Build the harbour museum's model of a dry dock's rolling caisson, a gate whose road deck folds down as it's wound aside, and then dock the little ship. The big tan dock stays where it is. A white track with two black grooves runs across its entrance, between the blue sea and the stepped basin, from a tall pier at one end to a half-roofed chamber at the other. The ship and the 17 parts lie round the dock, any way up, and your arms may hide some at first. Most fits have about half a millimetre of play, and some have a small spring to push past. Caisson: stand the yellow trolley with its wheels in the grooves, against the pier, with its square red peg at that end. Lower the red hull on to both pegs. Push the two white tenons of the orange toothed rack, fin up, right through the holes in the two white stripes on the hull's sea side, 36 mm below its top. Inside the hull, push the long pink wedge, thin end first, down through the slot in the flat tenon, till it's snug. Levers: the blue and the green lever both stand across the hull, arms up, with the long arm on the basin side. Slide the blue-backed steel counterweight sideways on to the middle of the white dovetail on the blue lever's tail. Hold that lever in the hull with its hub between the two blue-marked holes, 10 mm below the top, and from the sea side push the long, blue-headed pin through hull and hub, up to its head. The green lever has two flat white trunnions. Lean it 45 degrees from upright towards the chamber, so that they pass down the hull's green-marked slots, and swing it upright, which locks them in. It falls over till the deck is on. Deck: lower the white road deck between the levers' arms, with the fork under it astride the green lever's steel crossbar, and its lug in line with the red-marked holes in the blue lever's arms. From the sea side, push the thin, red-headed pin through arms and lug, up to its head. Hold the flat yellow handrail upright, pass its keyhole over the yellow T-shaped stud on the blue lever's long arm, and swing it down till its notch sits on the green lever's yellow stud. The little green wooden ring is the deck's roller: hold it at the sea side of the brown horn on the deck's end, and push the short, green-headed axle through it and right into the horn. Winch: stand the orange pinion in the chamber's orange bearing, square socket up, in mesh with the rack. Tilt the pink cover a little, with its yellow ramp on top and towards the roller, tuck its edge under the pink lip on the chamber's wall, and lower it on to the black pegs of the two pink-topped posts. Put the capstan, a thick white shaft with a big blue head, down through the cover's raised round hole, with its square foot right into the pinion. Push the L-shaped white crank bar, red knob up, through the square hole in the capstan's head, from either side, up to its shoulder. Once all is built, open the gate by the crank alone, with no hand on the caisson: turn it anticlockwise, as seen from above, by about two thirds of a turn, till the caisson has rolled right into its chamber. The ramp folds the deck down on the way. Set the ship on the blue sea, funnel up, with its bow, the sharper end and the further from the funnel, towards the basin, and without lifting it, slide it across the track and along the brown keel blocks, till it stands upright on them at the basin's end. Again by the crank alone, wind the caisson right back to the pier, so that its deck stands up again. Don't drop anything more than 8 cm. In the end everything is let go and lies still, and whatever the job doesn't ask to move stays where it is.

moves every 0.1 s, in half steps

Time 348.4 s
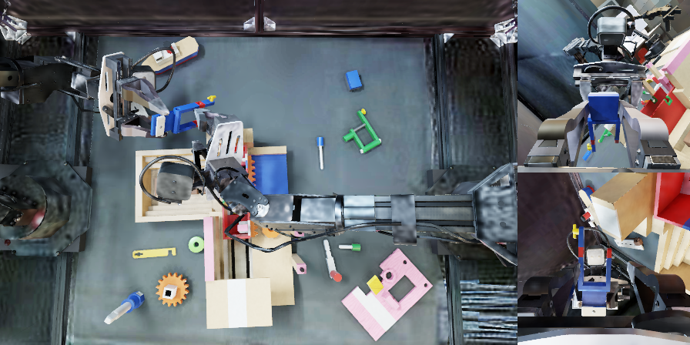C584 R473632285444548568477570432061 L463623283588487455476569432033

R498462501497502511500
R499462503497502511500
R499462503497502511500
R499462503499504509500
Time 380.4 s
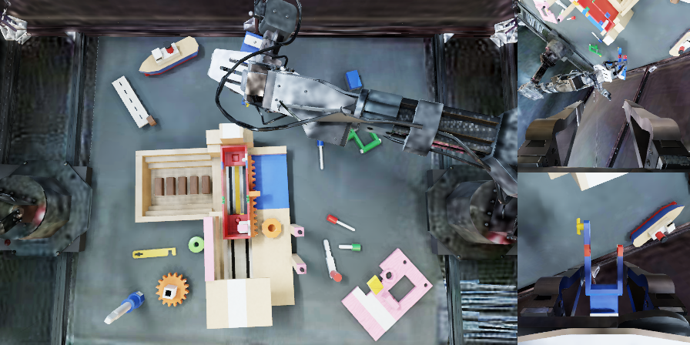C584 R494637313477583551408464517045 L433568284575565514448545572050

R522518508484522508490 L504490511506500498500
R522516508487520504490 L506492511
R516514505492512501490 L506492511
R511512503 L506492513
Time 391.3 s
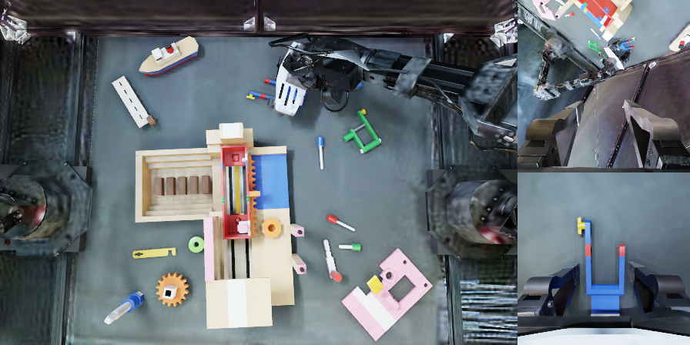C584 R511674318475597506526501596060 L434567285575564515448543574050

R499496503
R501496502
R499496503
hold
R499496503
R499496503
R499496503
R501496502
R499496503
hold
R499496503
R499496503
hold
R499496503
hold
R499496503
R501482504 L504504507494496500512
R504472501 L510510516485492501512
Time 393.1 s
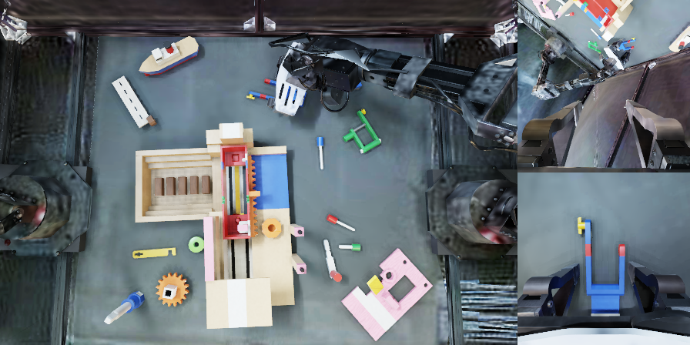C584 R511674317476597505526501596060 L434568286575564515447545572057

R504458501 L521516525477486499507
R506446504 L528518533470484499500
R506440504 L534522537468482500500
R506438506 L536526539466478501500
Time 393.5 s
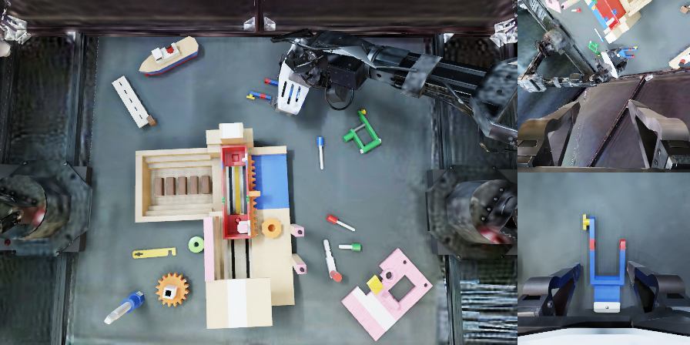C584 R512669317477597504525502597060 L439572291574567510440558555061

R521448512506494500500 L540526537466478501500
R535456518507490496500 L540528537467478503500
R559466525508482491500 L541530533468478504500
R574472526506476487500 L542530530468478504500
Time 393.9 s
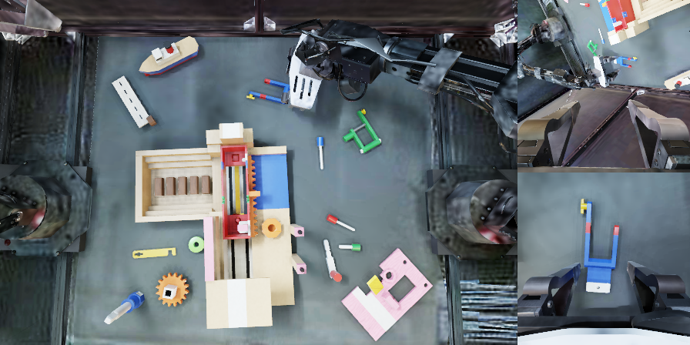C584 R519665318481598505516499599060 L446578298572570505433567531061

R556478521506482492500 L529520518480486503500
R557476519504482492500 L527518516482488502500
R566478516505476490500 L531522517480484503500
R565480516503480491500 L530520515482486504500
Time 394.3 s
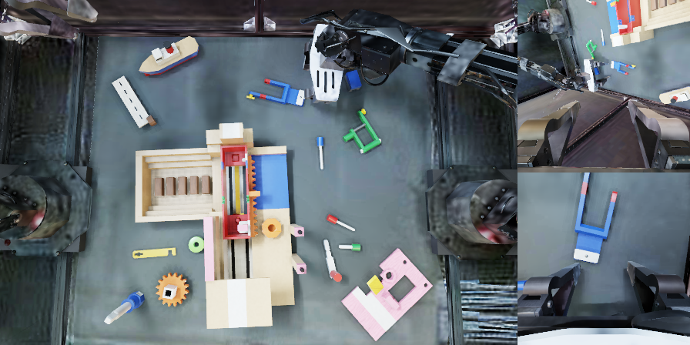C584 R530664321487599503502497600060 L452583302570572501429569514061

R570478519503480489500 L534524514480484504500
R574480513502474487500 L539530516477480506500
R558480510503482491500 L530522513484484503500
R558482510501482491500 L534526512483484506500
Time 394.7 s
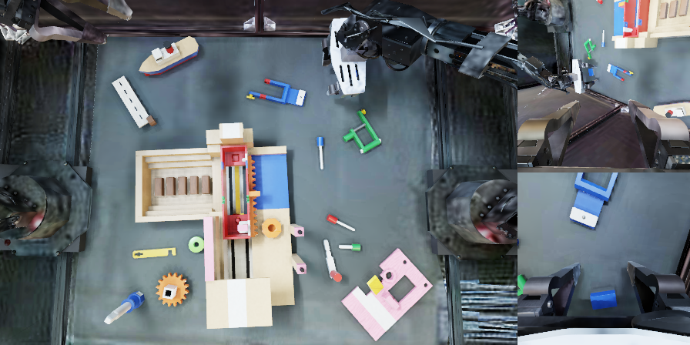C584 R542663322494600501488498599060 L458589305568574498426567497061

R564482508501478491500 L541534514477480508500
R568484509499480492500 L551546514472476510500
R566486509499482492500 L554548516472474510500
R552496510501488496500 L554550516474474511500
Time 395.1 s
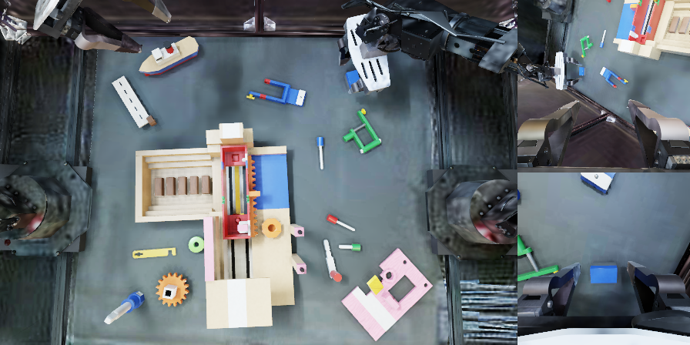C584 R551663323499600499476501597060 L465597308564577494425561476061

R539502508499492498500 L553550514476474510500
R522498508 L534532508485484505500
R509500508 L534530508487484506500
R504502505 L539538510484478508500
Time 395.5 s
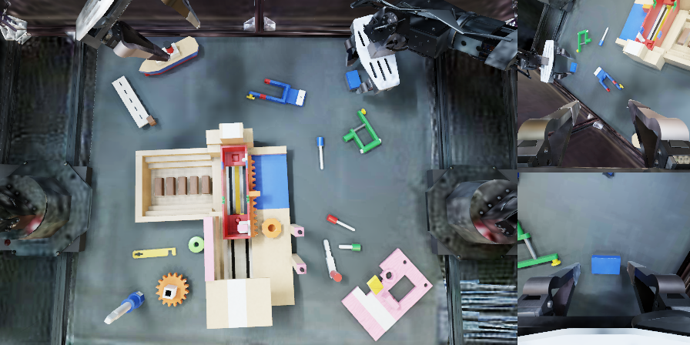C584 R556664323501600498472502596060 L474608310560579491426551455061

R501502504 L535530505487484506500
R501500504 L535534505487484506500
R502498506 L540540508484478508500
R504498505 L536534507487480506500
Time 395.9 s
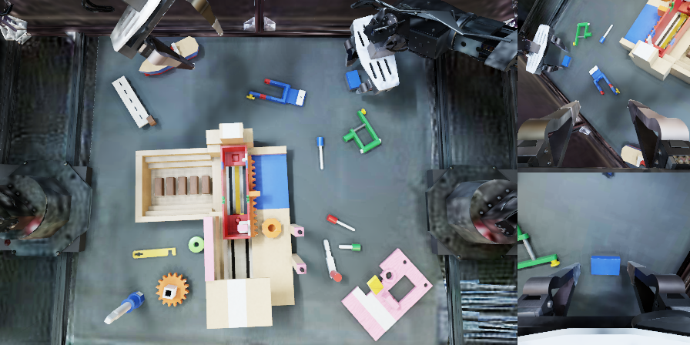C584 R556665323500600498472502596060 L480616312557581489430542442061

R504498505 L535536505487482506500
R501498504 L539544508485478507500
R504498505 L535538509487480506500
R504498505 L535540509489480506500
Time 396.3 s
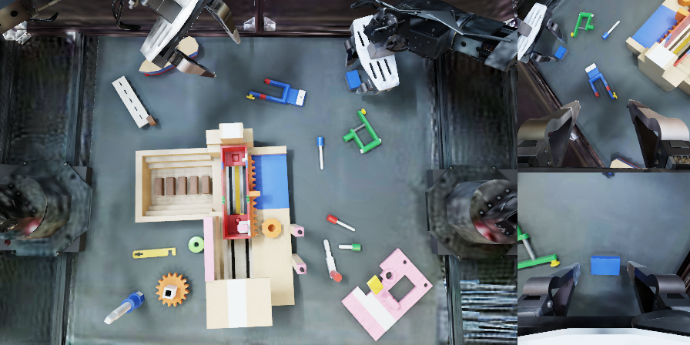C584 R556665323500600498472502596060 L487627314554583487437530429061

R504498505 L537544511489478506500
R501498504 L533542510489480506500
R504498505 L534544506489480506500
R501498504 L534548508487478506500
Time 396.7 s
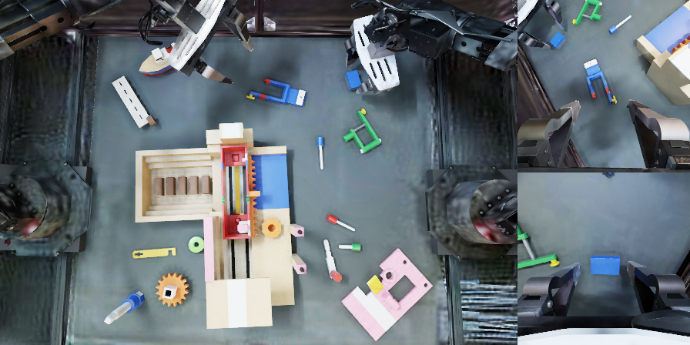C584 R556665323500600498472502596060 L492636315552584486445521419061

L532544506489478506500
L532546506489478506500
R501498504 L534550506489478506500
L527538504491482505500
